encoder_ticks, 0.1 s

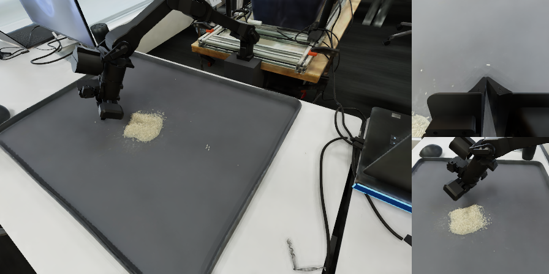R joints -19 149 128 -36 6 9, 588 -218 18, 48 -28 -83, -49 -87 1, 0. Camera 791 367 457, -51 -42 -75, -56 82 -7
1836,3741,3503,1639,2119,2150,0

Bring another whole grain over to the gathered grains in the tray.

1837,3695,3450,1651,2118,2152,0
